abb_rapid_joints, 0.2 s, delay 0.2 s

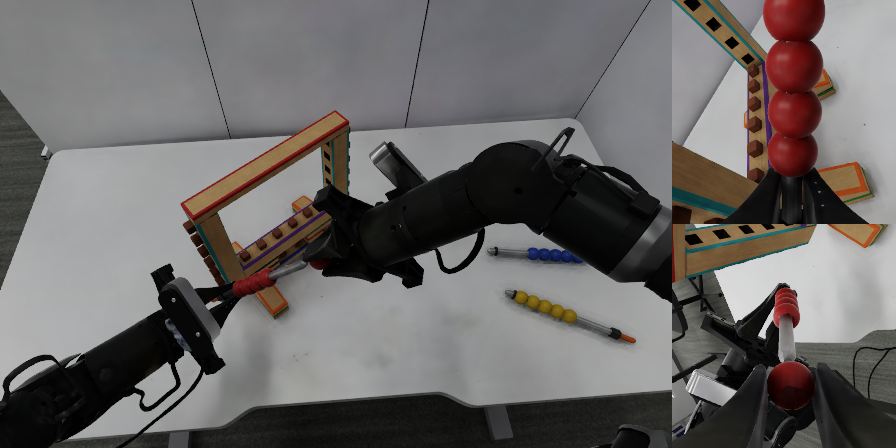R joints 42 83 -74 32 53 50, 220 15 293, 12 70 -71, -30 -65 -69, 23. L joints -18 62 -14 50 -21 0, 241 148 166, 67 -56 -48, -73 -41 -54, 10. Camera -3 8 704, 54 -2 -84, -5 -100 -1
T_ROB_R: MoveAbsJ [42.5,83.4,-74.4,32.2,53.5,50.3], vmax, fine, tool0;
T_ROB_R: g_MoveTo 22.7;
T_ROB_L: MoveAbsJ [-17.8,62.2,-13.7,49.7,-20.7,0.1], vmax, fine, tool0;
T_ROB_L: g_MoveTo 9.8;

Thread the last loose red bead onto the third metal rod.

T_ROB_R: MoveAbsJ [42.9,84.2,-74.2,32.5,52.2,49.8], vmax, fine, tool0;
T_ROB_R: g_MoveTo 0.0;
T_ROB_L: g_MoveTo 0.0;
